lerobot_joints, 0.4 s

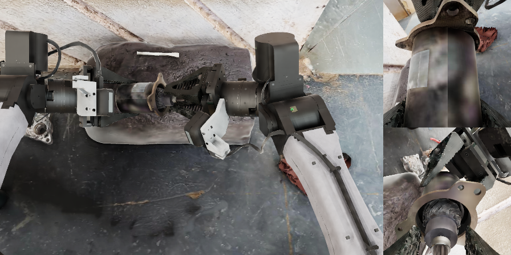R joints 13 81 70 -31 -61 -112, 306 -8 288, 16 93 -33, 34 26 90, 40. L joints -1 88 73 -49 69 87, 318 69 257, 13 -94 -33, -92 1 -39, 53. Camera 29 -18 871, 36 -3 -93, 0 -100 3
{"right_j1.pos": 13.0, "right_j2.pos": 81.1, "right_j3.pos": 70.0, "right_j4.pos": -31.4, "right_j5.pos": -60.7, "right_j6.pos": -111.9, "right_grip.pos": 43, "left_j1.pos": -0.7, "left_j2.pos": 88.1, "left_j3.pos": 73.1, "left_j4.pos": -49.2, "left_j5.pos": 68.7, "left_j6.pos": 87.5, "left_grip.pos": 57}

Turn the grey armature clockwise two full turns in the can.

{"right_j1.pos": 12.9, "right_j2.pos": 81.1, "right_j3.pos": 69.7, "right_j4.pos": -30.9, "right_j5.pos": -61.2, "right_j6.pos": -99.7, "right_grip.pos": 17, "left_j1.pos": -0.7, "left_j2.pos": 88.1, "left_j3.pos": 73.1, "left_j4.pos": -49.2, "left_j5.pos": 68.9, "left_j6.pos": 87.5, "left_grip.pos": 13}
